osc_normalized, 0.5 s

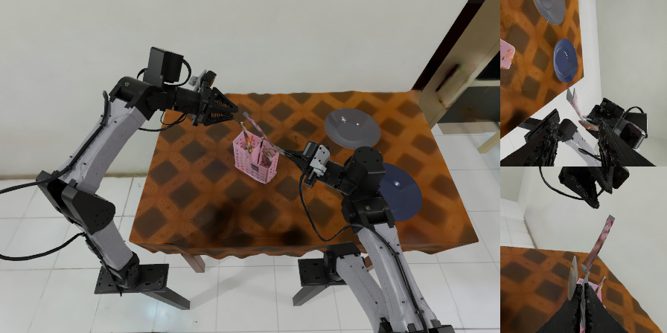R 223 -158 335, 58 81 -6, 75 -51 42, 5. L 322 -14 388, 6 -91 -41, -10 -42 90, 33. Camera -167 -47 870, 55 -2 -83, -3 -100 0

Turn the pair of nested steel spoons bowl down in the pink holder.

[0.000, 0.000, 0.000, 0.000, 0.000, 0.000, 1.00, 0.003, -0.008, -0.008, -0.003, -0.006, 0.001, 0.29]
